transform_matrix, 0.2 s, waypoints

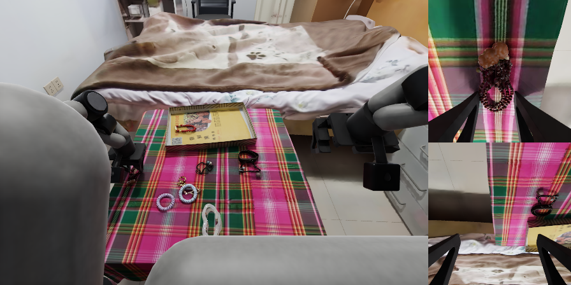R 348 -200 216, 32 -1 -95, 2 100 -1, 89. L 445 328 12, 0 -1 -100, 3 100 -1, 40. Base. Camera 64 62 528, 70 1 -72, 0 -100 -1
right matrix: -0.947 0.016 0.319 0.348 0.013 1.000 -0.012 -0.200 -0.320 -0.007 -0.948 0.216; gripper: 0.089
left matrix: -1.000 0.026 0.003 0.445 0.026 1.000 -0.006 0.328 -0.003 -0.006 -1.000 0.012; gripper: 0.040
base: 0.000 0.000 0.000

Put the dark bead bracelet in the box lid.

left matrix: -1.000 0.030 0.003 0.445 0.030 1.000 -0.006 0.327 -0.004 -0.006 -1.000 0.012; gripper: 0.034
